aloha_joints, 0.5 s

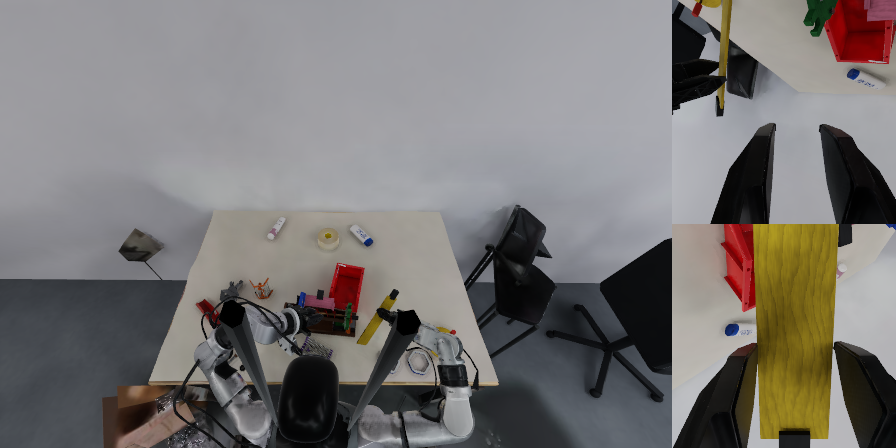R joints -88 -103 56 5 -22 -62 21, 303 -184 259, 60 51 -61, -9 81 58, 39. L joints -114 69 -47 -7 5 -54 -65, 255 18 322, 50 -60 -62, 57 77 -29, 26. Camera -49 -47 1061, 65 3 -76, 6 -100 1
[-1.986, 1.203, -0.820, -0.127, 0.079, -0.936, -1.128, 0.31, -1.543, -1.801, 0.969, 0.096, -0.381, -1.085, 0.368, 0.48]

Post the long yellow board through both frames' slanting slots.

[-1.986, 1.203, -0.820, -0.127, 0.079, -0.936, -1.128, 0.31, -1.550, -1.724, 0.931, -0.064, -0.454, -0.991, 0.345, 0.00]
